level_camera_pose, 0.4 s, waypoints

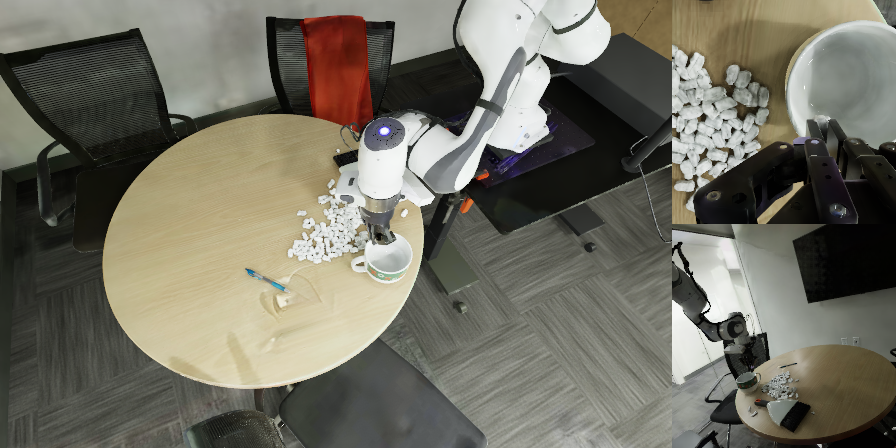R 98 773 469, 5 100 1, 48 -2 -88, 10. Camera 897, 0 83 55, 100 0 0
R525693367505600501548498412010

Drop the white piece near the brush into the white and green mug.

R534701362500600501547500412000
